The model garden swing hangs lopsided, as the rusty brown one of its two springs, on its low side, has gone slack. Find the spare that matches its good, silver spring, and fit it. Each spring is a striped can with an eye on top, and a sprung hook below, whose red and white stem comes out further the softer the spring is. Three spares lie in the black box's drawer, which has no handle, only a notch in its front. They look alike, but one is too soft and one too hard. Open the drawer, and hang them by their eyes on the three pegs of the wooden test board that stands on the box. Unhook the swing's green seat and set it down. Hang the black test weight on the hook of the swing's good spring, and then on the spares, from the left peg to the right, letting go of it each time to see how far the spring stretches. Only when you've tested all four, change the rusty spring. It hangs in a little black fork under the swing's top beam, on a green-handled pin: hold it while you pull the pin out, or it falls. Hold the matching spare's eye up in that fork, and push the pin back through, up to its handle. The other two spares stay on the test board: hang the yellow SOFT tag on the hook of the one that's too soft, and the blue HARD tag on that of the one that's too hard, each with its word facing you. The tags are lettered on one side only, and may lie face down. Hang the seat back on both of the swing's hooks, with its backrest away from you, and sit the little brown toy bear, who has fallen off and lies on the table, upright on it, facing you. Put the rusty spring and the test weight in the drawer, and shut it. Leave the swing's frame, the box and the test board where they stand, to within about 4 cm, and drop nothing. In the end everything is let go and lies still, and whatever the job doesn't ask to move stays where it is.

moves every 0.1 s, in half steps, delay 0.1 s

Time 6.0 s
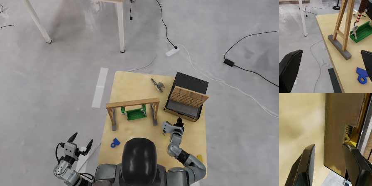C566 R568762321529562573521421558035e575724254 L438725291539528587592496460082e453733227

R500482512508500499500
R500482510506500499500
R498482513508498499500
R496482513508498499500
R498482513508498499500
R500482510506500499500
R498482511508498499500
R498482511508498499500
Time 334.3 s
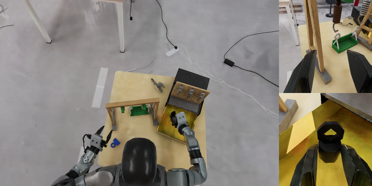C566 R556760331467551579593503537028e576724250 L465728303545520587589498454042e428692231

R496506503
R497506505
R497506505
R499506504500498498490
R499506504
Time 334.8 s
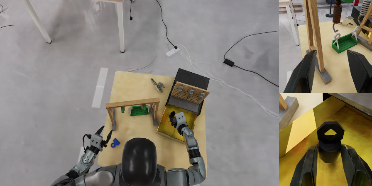C566 R556761331465551579592503539028e576724250 L465728303545520587589498454042e428692231

R497506507
R499506506
R497506505
R499508504
R497508505
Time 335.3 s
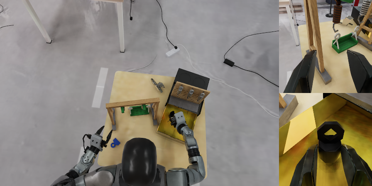C566 R555763332465552578592503539028e575725252 L465728303545520587589498454042e428692231

R499504504
R498504502
R498504502
hold
hold
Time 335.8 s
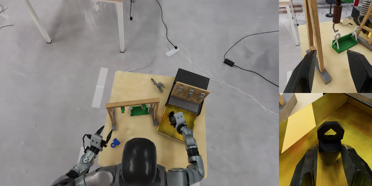C566 R555764332465552578592503539028e574725252 L465728303545520587589498454042e428692231

hold
hold
hold
hold
R500498500502498500515
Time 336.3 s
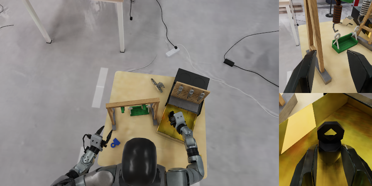C566 R555764332465551578592503539028e574725252 L465728303545520587589498454042e428692231

R500500500500498500515
R500500500500500500512
R504506497
R503506495
R503508495
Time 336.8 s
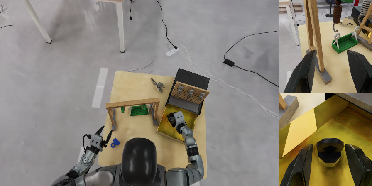C566 R554763333464550579591502540042e574725252 L465728303545520587589498454042e428692231

R503508495
R506504491
R507500484
R510494478
R512486475
R511484473
R505480475500500502500
R500478478
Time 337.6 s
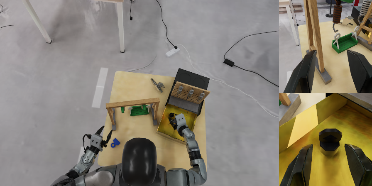C566 R556761328464550579591501541042e576724248 L465728303545520587589498454042e428692231

R498476478501502504500
R496476476
R498478476500502502500
R492478479502500502500
R488478482503500504500
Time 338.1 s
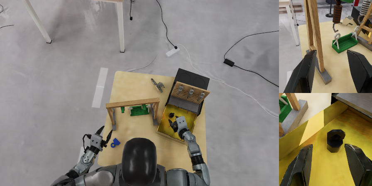C566 R555756324463548580591502541042e578722243 L465728303545520587589498454042e428692231

R485478483503500504500
R485480483503500504500
R483480483
R485480483503500504500
R486484482
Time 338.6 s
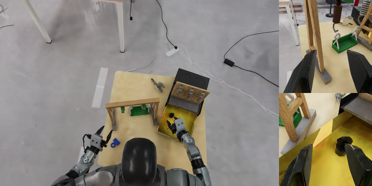C566 R550750321461544581591502542042e579722239 L465728303545520587589498454042e428692231

R483488485503500504500
R475490488505500503500
R473492489505500505500
R471494487505498505500
R471494489505498503500
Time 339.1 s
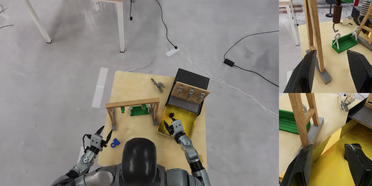C566 R545746319459538583590503543042e578722237 L465728303545520587589498454042e428692231

R471494487505498503500
R471494487505498503500
R470496489505498503490
R468498492507498503490
R466500492507498505495
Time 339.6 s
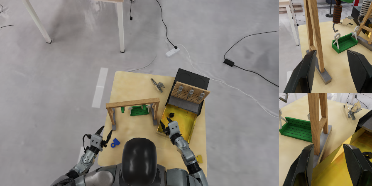C566 R539743318457532585590503544035e576724236 L465728303545520587589498454042e428692231

R466498492507498505500
R466498492507498503500
R464498493507496503500
R464498493507496505500
R470500491505498503500
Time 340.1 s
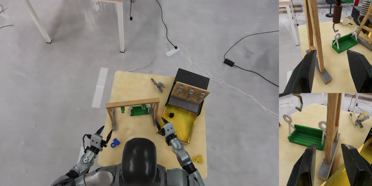C566 R532741318455523586589503546032e573727236 L465728303545520587589498454042e428692231

R470502491505498503500
R468502492505498503500
R464498493505496505500
R466502492505498503500
R464502491505498505500
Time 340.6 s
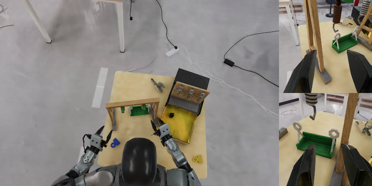C566 R525739318453516587588503548032e570729236 L465728303545520587589498454042e428692231

R464502491507496505500
R464502493507496505500
R468502492
R468502492503498504500
R466502490505496503500
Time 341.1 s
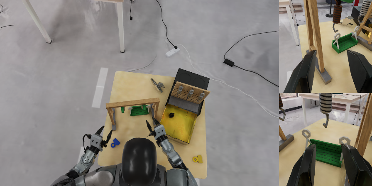C566 R518738317451509587587502549032e566732237 L465728303545520587589498454042e428692231

R462502491507496505500
R462502491505496505500
R462500491505496505500
R462500491505496503500
R461500489507496503500
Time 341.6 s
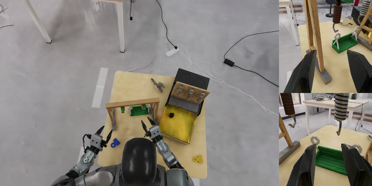C566 R511736317449501586586502551032e562734238 L465728303545520587589498454042e428692231

R466502490505496503500
R466502490505496505500
R462500493505496505500
R460500493505496505500
R460500493505496505500
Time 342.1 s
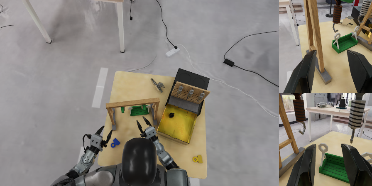C566 R505734317448494585585501552032e558735240 L465728303545520587589498454042e428692231

R460500493505496505500
R460498493507496505500
R460498493507496503500
R468500492505496503500
R471502495
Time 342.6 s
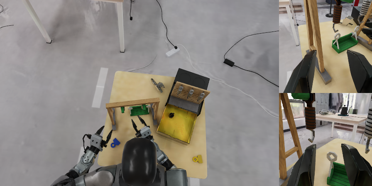C566 R498732318447486584585500553032e554737243 L465728303545520587589498454042e428692231

R471500499503496504500
R470498502503496504500
R474500501
R475502499501496504500
R475502499
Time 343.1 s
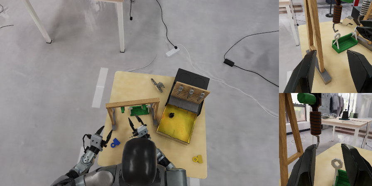C566 R494731320447482583584499554032e551737246 L465728303545520587589498454042e428692231

R477502498503496504500
R479500498
R479500496
R479500496500496502500
R481500495
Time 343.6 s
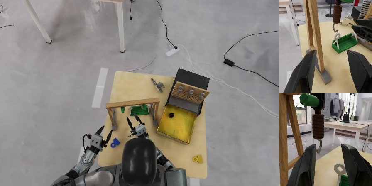C566 R492731321446479582584499555032e549738248 L465728303545520587589498454042e428692231

R481502495
R481500495500496502500
R481500495
R483500495
R483500495500498502500
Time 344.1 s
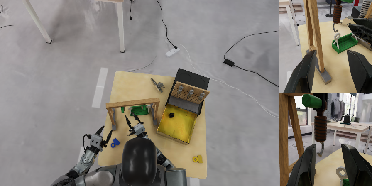C566 R490730322446478581583499555032e547737250 L465728303545520587589498454042e428692231

R481500495
R481500495
R481500495500496502500
R481500495
R483500495
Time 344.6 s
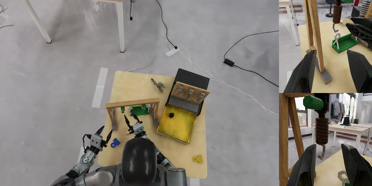C566 R489729323446476581583499555032e546737251 L465728303545520587589498454042e428692231

R484502493
R486502492
R488502492
R488500492
R488500492
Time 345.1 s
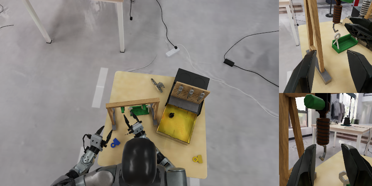C566 R488730323446476581583499555032e545737252 L465728303545520587589498454042e428692231

R488502492
R488500492
R488502492
R488500492
R488500492
R488500492
R488500492
R488500492
R490502492
R493502495
R497502496
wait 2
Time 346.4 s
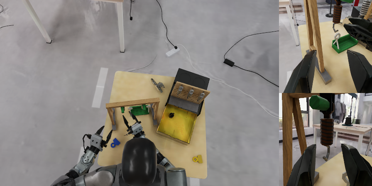C566 R487729322445476580583499556032e545737251 L465728303545520587589498454042e428692231

hold
L500498500502500500484
L502498502502500500484
L500498502500500500492
hold
hold
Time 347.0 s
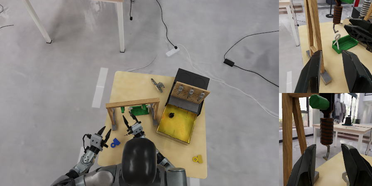C566 R487730322445476580583499556032e545737251 L465727303545520587589498454027e428692231

hold
hold
L504496501504502501500e500504500
L511484504515508505500e502510498
L520468506529518513500e501520494
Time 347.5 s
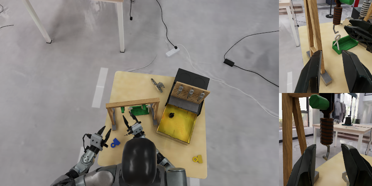C566 R487730322445476580583499556032e545737251 L466726304546519587588499453027e428693231

L524458508541528525500e502530491
L529454505551534535500e505540493
L531460504559536544500e506548497
L531472502559536552500e507556503
L527488503558532558500e508558509
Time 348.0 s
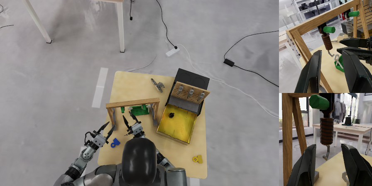C566 R487730322445476580583499556032e545737251 L473715306563499578573536442027e429701231

L520502508553526563500e511560516
L512514518549518564500e512558522
L503522526540510560500e513554528
L496526531533504555500e512546530
L492524532525500546500e511538528
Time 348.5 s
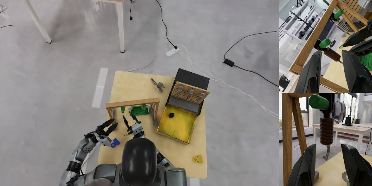C566 R487730322445476580583499556032e545737251 L477715309575502566536582455027e431714235

L489520529517498535500e509528525
L492516520510498522500e505516517
L494508511504500511500e502508510
L497504505
hold
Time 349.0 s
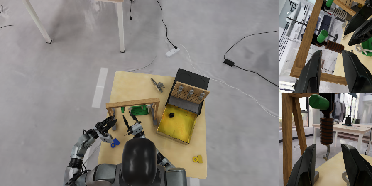C566 R487730322445476580583499556032e545737251 L476718313574511566519592464027e433719239

hold
hold
hold
L503494504507502507500e499502506
L514488508521510525500e498504523
L521484514537516546500e498504543
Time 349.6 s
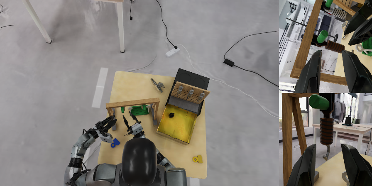C566 R487730322445476580583499556032e545737251 L477717314575511565516593467027e433720241

L520484521544518561500e498502553
L513490524542514561500e497498551
L504496520529508547500e499496537
L498502511515502526500e499496516
L496504503504500509500
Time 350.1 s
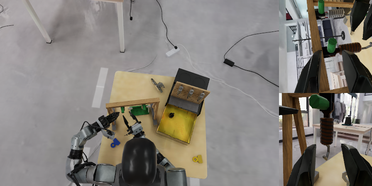C566 R487730322445476580583499556032e545737251 L481714317576521561478597495027e433720250

L496500503
hold
L498498502
hold
L500496500
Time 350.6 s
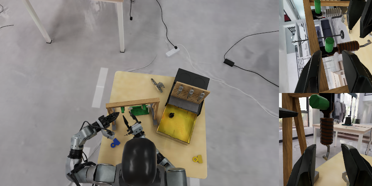C566 R487730322445476580583499556032e545737251 L481714318576523561475597495027e433720250

hold
L500496500
L500496502
L500496502
L500496500
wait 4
R495498505
R492498510
R490498512
R492502514
R494500513
R495502515498500500500
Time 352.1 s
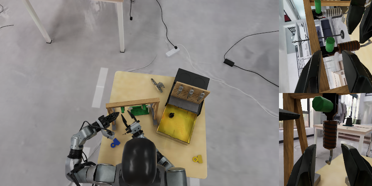C566 R485729324445476580582499557032e543737253 L481714318576523561475597496027e433720250

R496502511
R496500511
R498498511
R498498511
R498500511
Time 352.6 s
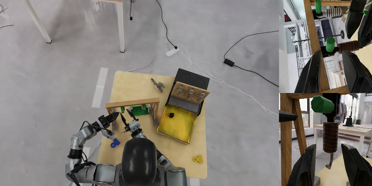C566 R483728326445476580582499557032e542737255 L481714318576523561475597496027e433720250

R496500511
R496500511
R500500508
R500500508
R500498508
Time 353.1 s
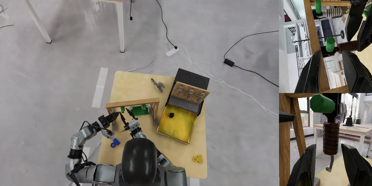C566 R482728327445476580582499557032e541736256 L481714318576523561475597496027e432720250

R498498511
R498498511
R498500511
R498500509
R498498509
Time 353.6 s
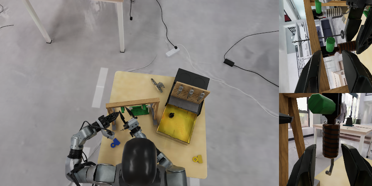C566 R482728328445476580582499557032e540736257 L481714318576523561475597496027e432720250

R499496506498500502468
R501498506498500502468
R503498504498500500479
R503498504500500500479
R503498504500500500479
